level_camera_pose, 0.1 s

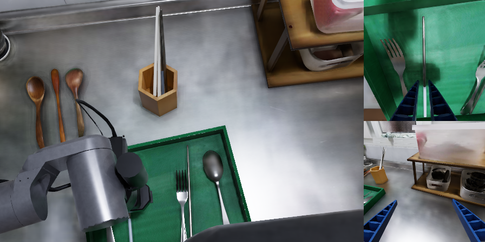R 422 637 157, -47 25 85, 88 1 48, 101. L -115 800 82, 0 100 1, 99 0 13, 16. Camera 841, 0 95 32, 100 0 0
R605659289453525585588501548101 L471700270500600501599500513016

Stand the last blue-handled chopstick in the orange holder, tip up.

L471704270500600500599500513016
